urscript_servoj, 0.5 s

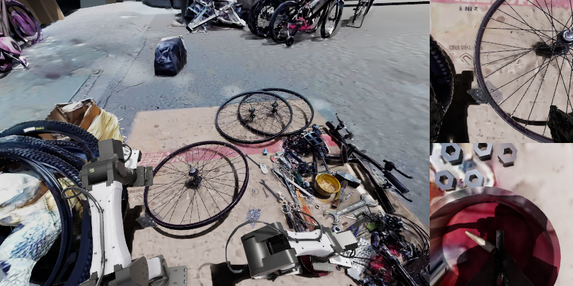R joints -84 55 24 -45 6 18, -2 -400 38, -9 -25 -97, -97 24 2, 5. L joints 12 76 99 -84 6 10, 274 275 325, 48 0 -87, 2 -100 1, 94. Camera -119 8 894, 69 -5 -72, -9 -100 -2
servoj([-1.4655, 0.9666, 0.4270, -0.7837, 0.1089, 0.3180]) # right
rq_move(241) # right
servoj([0.2131, 1.3343, 1.7365, -1.4702, 0.1060, 0.1690]) # left
rq_move(0) # left

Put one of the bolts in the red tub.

servoj([-1.4848, 0.9527, 0.4091, -0.7471, 0.0954, 0.2971]) # right
rq_move(255) # right
